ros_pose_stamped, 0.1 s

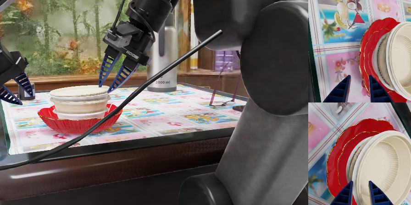R 311 157 112, 20 47 -86, 63 62 48, 21. L 346 342 89, 43 -56 -71, -16 -82 55, 25. Camera -490 409 222, 89 -42 -18, -42 -91 0
right_pose: {position: {x: 0.3111, y: 0.1571, z: 0.1119}, orientation: {x: 0.352, y: 0.899, z: 0.262, w: 0.008}}
right_gripper: {position: 0.0215}
left_pose: {position: {x: 0.3464, y: 0.3421, z: 0.0889}, orientation: {x: 0.924, y: -0.009, z: 0.235, w: 0.302}}
left_gripper: {position: 0.0250}

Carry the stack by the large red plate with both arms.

right_pose: {position: {x: 0.3104, y: 0.1554, z: 0.1149}, orientation: {x: 0.351, y: 0.899, z: 0.263, w: 0.009}}
right_gripper: {position: 0.0233}
left_pose: {position: {x: 0.3466, y: 0.3421, z: 0.0891}, orientation: {x: 0.924, y: -0.009, z: 0.235, w: 0.302}}
left_gripper: {position: 0.0255}
